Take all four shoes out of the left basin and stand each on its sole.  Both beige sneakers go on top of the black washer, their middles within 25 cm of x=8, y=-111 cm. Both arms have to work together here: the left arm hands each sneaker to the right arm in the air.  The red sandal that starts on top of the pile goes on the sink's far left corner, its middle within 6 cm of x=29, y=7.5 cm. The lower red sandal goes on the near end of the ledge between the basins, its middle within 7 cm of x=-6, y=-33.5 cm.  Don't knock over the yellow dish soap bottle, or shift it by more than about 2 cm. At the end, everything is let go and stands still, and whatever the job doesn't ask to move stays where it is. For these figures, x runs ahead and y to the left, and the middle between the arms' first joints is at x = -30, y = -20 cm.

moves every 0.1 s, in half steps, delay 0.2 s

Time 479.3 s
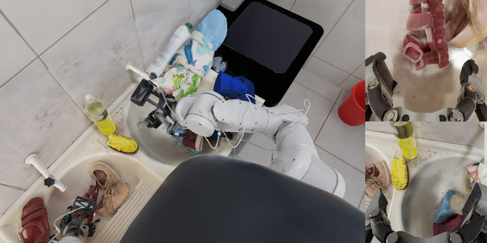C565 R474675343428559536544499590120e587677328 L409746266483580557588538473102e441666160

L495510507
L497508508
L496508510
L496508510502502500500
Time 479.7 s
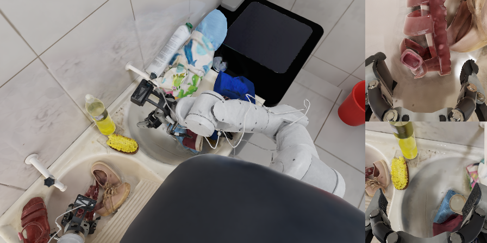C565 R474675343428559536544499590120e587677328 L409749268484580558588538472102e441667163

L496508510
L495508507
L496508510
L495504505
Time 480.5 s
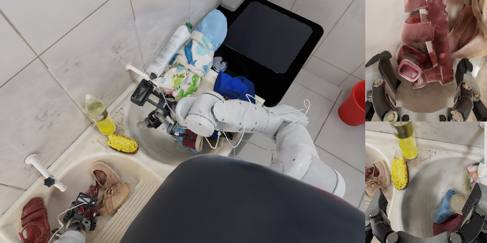C565 R474675343428559536544499590120e587677328 L409752271485579559588538471081e442668166

L496498499500500500460
L496498499500498502460
hold
hold
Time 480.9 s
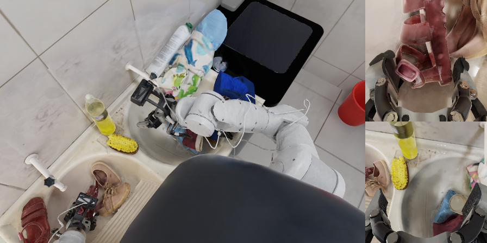C565 R474675343428559536544499590120e587677328 L409752271484579559588538472081e441668165

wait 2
L493470493
L490442486
L499422482503500505490
L514418474506502511490
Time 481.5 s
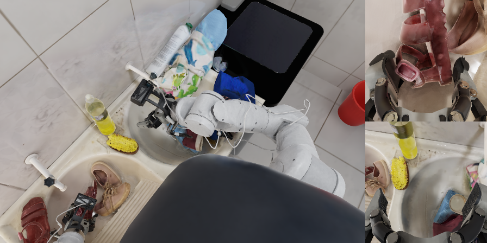C565 R474675343428559536544499590120e587677328 L407747268483580558588539472081e441666161

L543420456509500522490
L564422443509498530490
L585428447509504532490
L591430452507506532490
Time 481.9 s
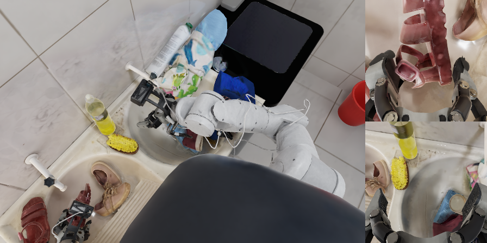C565 R474675343428559536544499590120e587677328 L411730260469572561581555477081e442659148

L591446474506512525490
L586458495505520519490
L573472510504520515490
L562478516502520512490
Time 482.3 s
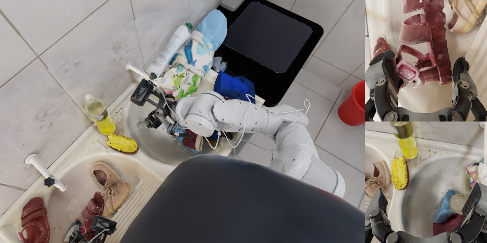C565 R474675343428559536544499590120e587677328 L427717254459561568565572474081e445653137

L561484522502522511490
L560486528502524511490
L559490534501524508490
L557490537501524508490
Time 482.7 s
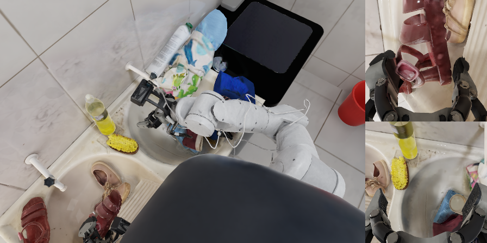C565 R474675343428559536544499590120e587677328 L438713257464556574552578466081e445654137

L555488539501524508490
L555490539499524506490
L554490541501526506490e501526522
L552490541501526508490e500526524
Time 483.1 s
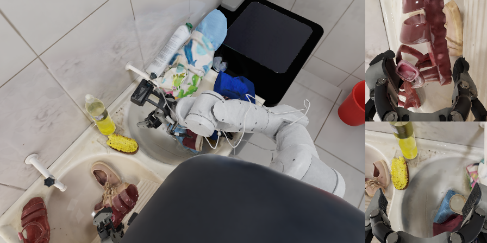C565 R474675343428559536544499590120e587677328 L448711265473555579541581458081e445657141

L549494538499522508490
L551492538501524508490
L553492539501526506490
L551494538499524506490
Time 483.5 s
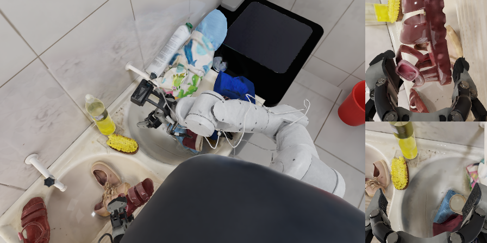C565 R474675343428559536544499590120e587677328 L458710273485553583527583452081e444661147

L550492540501524508490
L550492540501524508490
L551492538499524508490
L551490538499524508490
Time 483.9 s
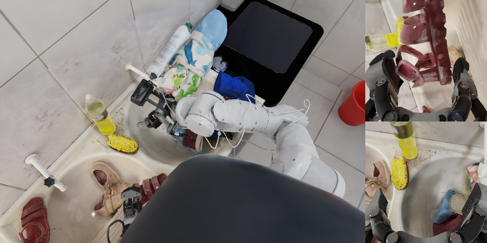C565 R474675343428559536544499590120e587677328 L468709280496553585513584448081e442664154

L551490538501524508490
L551492538500526510490
L551494538498526510490
L549492538501524508490
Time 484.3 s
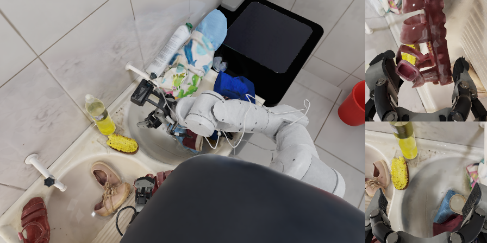C565 R474675343428559536544499590120e587677328 L479707289509554584496584446081e440665165

L549490538501524508490
L543494533499522508490
L531494523499514506490
L524506516499510504490
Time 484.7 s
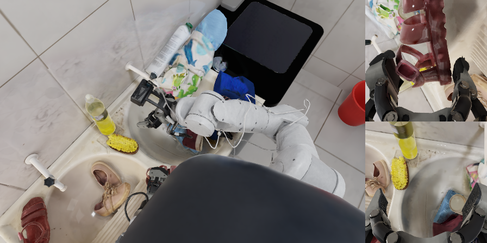C565 R474675343428559536544499590120e587677328 L487706295518555582484583447081e439666173

L522514514500510502490
L520516513500510502490
L513508508
L508508503
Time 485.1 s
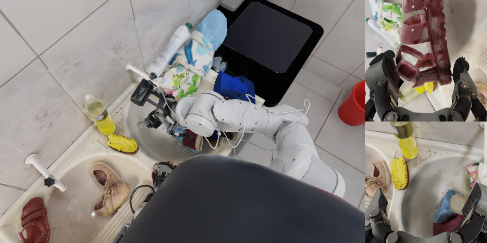C565 R474675343428559536544499590120e587677328 L491708298522556580478583448081e438666178

L506512501
L506514501
L508514499
L506514499
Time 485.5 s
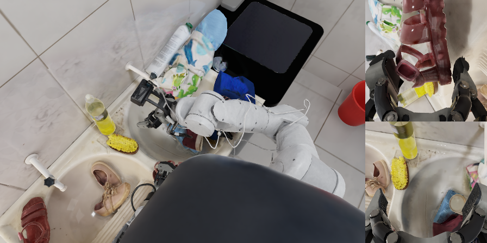C565 R474675343428559536544499590120e587677328 L491710299522556580478583449081e439666179

L506514499
L506508499
L508502499
L508502499
